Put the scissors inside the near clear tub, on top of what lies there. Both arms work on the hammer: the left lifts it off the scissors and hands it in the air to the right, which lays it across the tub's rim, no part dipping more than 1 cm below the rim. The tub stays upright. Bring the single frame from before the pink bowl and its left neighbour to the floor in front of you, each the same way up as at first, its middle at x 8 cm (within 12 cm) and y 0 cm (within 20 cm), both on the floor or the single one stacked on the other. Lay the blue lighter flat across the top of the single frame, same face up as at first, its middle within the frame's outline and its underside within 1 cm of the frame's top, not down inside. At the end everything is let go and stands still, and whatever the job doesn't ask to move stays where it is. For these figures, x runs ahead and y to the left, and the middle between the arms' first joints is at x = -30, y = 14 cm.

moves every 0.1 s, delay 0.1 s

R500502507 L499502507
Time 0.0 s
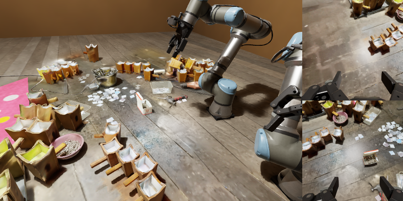C532 R525565469455588487475502597087 L568562306454588486475502597087

R501505513501500499500 L499504513501499499500
R502511531501499497500 L497510532502498497500
R503516544502498495500 L496513545502498495500
R503523562502497493500 L493518563503497493500
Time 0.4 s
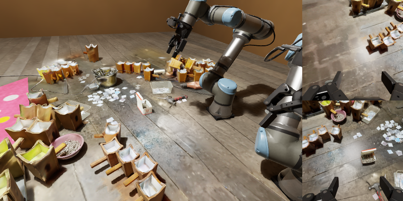C532 R526568479458590488474501597087 L567565315457589487473501596087

R503525567503497492500 L493520568503497493500
R504527572503498492500 L492522573504496493500
R504526571503498492500 L492522572503497493500
R504526572503497493500 L492522573504496492500
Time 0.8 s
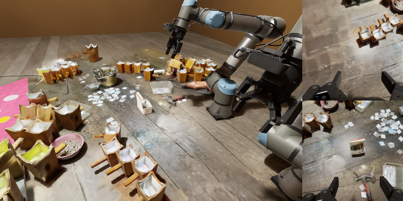C532 R527578504467594490471500596087 L565572341465593489469500595087

R504526572503497492500 L492522573504497492500
R504526572503497492500 L492522573504496493500
R504525572502498492500 L492522573503497493500
R504525572502497493500 L492521573503496493500
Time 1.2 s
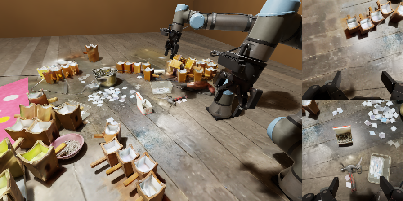C532 R529587530477597492467500595087 L562580368475596492465498594087

R504525572503497493500 L492521573503496492500
R503526572503497492500 L493522573504496492500
R503526573503498492500 L492522573504497492500
R504526573503498492500 L493521573504497493500
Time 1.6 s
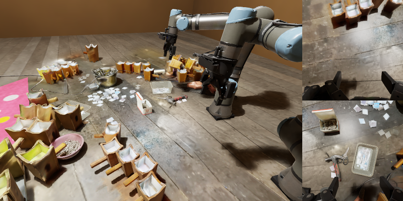C532 R530597557487599495464500593087 L559588394485599496460497592087

R505526573503497493500 L492521574503496493500
R504524569503497493500 L493522574503496492500
R503523565502497493500 L492522574504496492500
R502518550502498494500 L493522573504497492500
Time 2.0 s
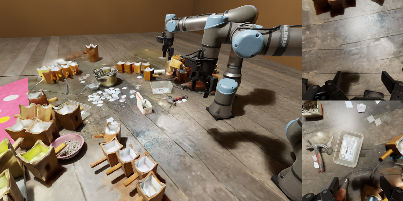C532 R532606582496600498461500592087 L556595421494600500456497590087

R502515540502499496500 L492522573504497493500
R502509523 L492522574503497493468
R501505514 L493522573503496493468
R500501505 L493522574503496492469
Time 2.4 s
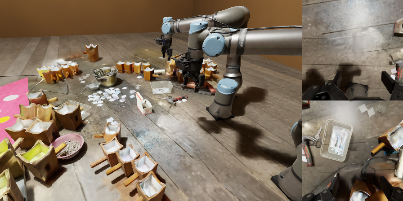C532 R532610592500600500460500592087 L553603448503600504452497588071

R499500502 L493523573504496492485
L493523574504497492500
L493523574504496492500
L493524571503497493500
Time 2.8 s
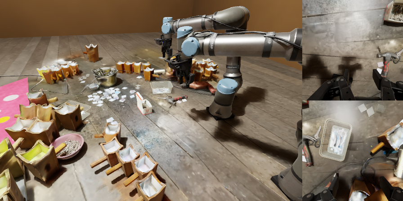C532 R532610593500600500460500592087 L550611475512599510448498585056

L494526568503497493500
L495531562502498495500
L495534558502497495500
L497540550501498496500
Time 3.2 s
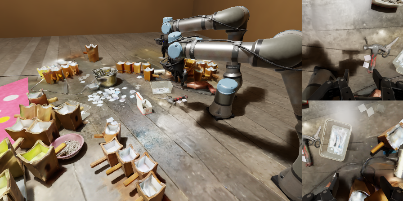C532 R532610593500600500460500592087 L548621498519597514445499583056

L497543545501499497500
L499548538
L499551534
L500547528
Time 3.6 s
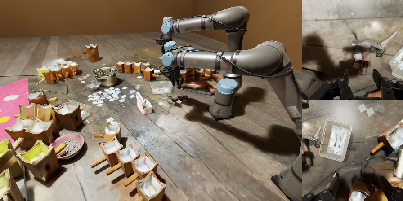C532 R532610593500600500460500592087 L547637513521597515444500583056

L499542524
L500530517
L500522512
L500511506
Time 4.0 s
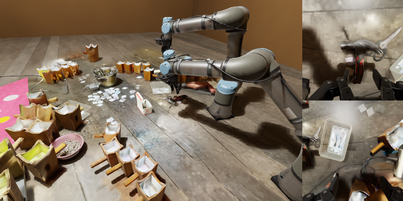C532 R532610593500600500460500592087 L547649520521597515444500583056

L500505503
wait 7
L500505500
L501509500
L501521500
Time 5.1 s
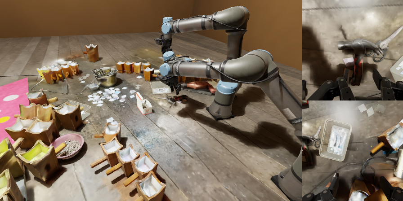C532 R532610593500600500460500592087 L547652521521597515444500583056

L502529499
L502533499
L502530499500501499500
L501523500
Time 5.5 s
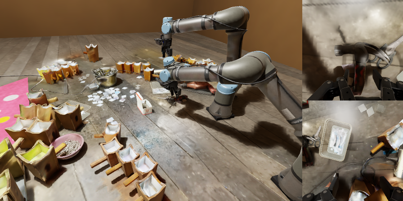C532 R532610593500600500460500592087 L548662521521597515444500583056

L501517500
L500508499
L500504499
L499501499500500500460
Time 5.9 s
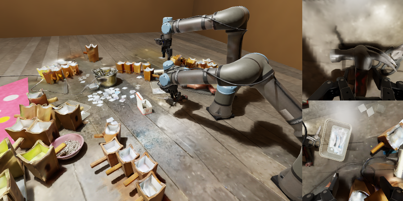C532 R532610593500600500460500592087 L548666521522596514445500583056

L499500499500500500460
L499500499500500500460
L500499500500500500460
L500500500500500500472
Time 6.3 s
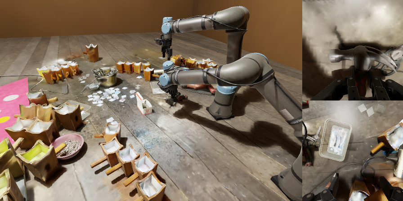C532 R532610593500600500460500592087 L548666521522596515445500583028

L500500499500500500472
L500500499500500500472
hold
hold
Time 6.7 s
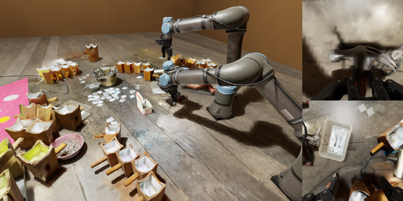C532 R532610593500600500460500592087 L548666521522596515445500583028

hold
L500497499
L499493499
L495485491
L490476486
L485464478
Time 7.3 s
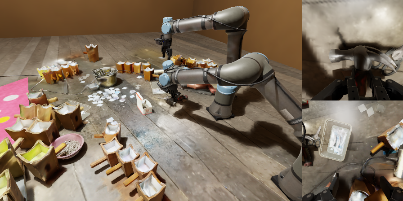C532 R532610593500600500460500592087 L546663518523596514445501583028

L484457477500499501490
R500503494500496499500 L480451471500493501490
R501505487500493499500 L477450468500488501490
R502511468500485500490 L470454459501480500490
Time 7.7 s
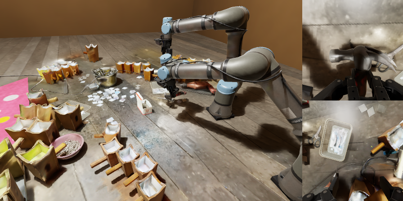C532 R532611591501600500456500590087 L540648507521597515439501579028

R502513455500479501490 L466458455501476500490
R502519439500471500491 L462464448501470501490
R502520432500468500500 L459465446500468501490
R503523427500466500500 L458468443501466501490
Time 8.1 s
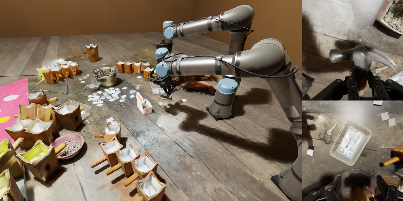C532 R533617571501600500430501571077 L527635489514597522415501553028

R503522428500466500500 L457468444501466500490
R502523428500466500500 L458468443501466501490
R502523428500466500500 L458467444500467501490
R502526433500468500500 L459469444500467501490
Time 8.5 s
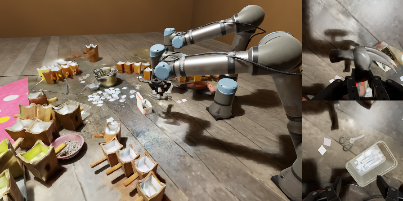C532 R533626545501600500406500535077 L511624468504597526401500513028

R503527439500471500500 L460469446500468500490
R502533454500478500500 L466474455501473500490
R502537465500484501500 L472478463501479501490
R501544481500491500500 L483485479501487501490
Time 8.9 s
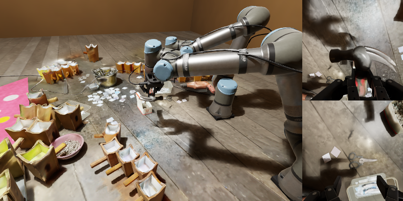C532 R534637526500600500400500505077 L499616451495596526402501478028

R502547490500495500500 L490490487500492501490
R501541498 L497494497
R501534500 L498496498
R500519500 L499496500
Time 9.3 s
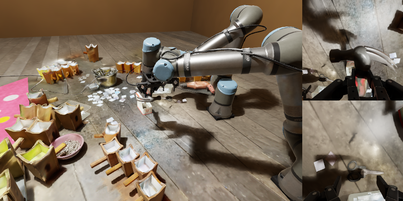C532 R534652524500600500400500501077 L496614447493597525404501471028

R501511500 L499496500
R501503500 L500497500
R501502500 L500498501
hold
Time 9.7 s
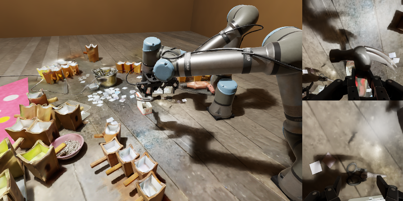C532 R534655524500600500400500501077 L496613447492596525404500471028

hold
hold
R501505500
R501510500
R501521500
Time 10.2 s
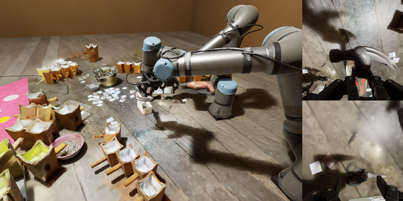C532 R534657524500600500400500501077 L496613447492596525404500471028

R502529501
R502532501
R502528501
R501520500
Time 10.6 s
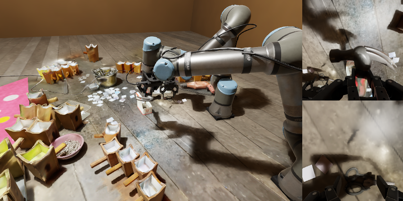C532 R535667524500600500400500501077 L496613447492596525404500471028

R501514500
R500506500
R500503500
R500500500500500500479
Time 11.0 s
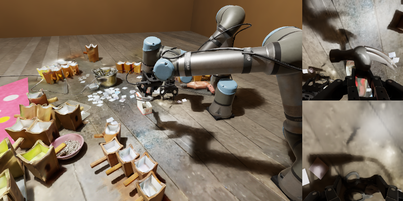C532 R535670524500600500400500501077 L496613447492596525404500471028

R500500500500500500479
R500500500500500500481
R500500500500500500493
R500500500500500500493
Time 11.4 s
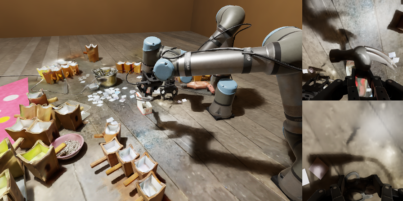C532 R535670524500600500400500501064 L496613447492596525404500471028

R500500500500500500493
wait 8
R500491500
R500482500
R499462502
R498449505
R495448517500499500460
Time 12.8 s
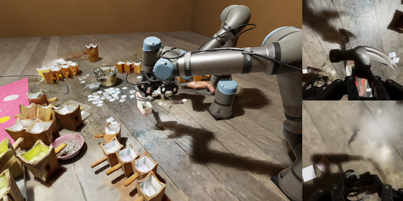C532 R535659524501600500400501501064 L496613447492596525404500471028

R494458527500497500490
R490476544500495500490
R488486555500494501490
R487498560500494500490
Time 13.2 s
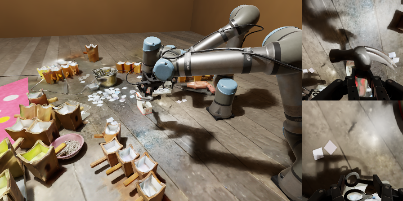C532 R531648538500600500400500496064 L496613447492596525404500471028

R488501557500494500490
R490503543500495500490
R493502531500497500490
R497501514
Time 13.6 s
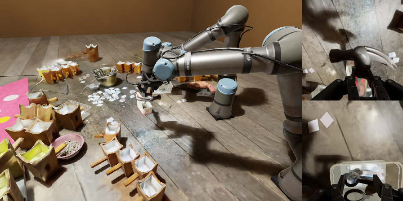C532 R528649555500600500401500489064 L496613447492596525404500471028

R499500506
hold
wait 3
R500506501
R500512501
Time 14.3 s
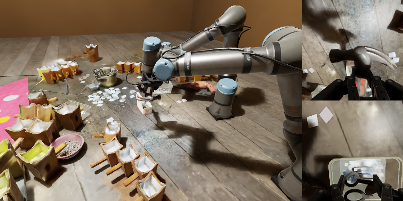C532 R528649556501600500401501489064 L496613447492596525404500471028

R500522501
R500528500
R500528500
R500524500
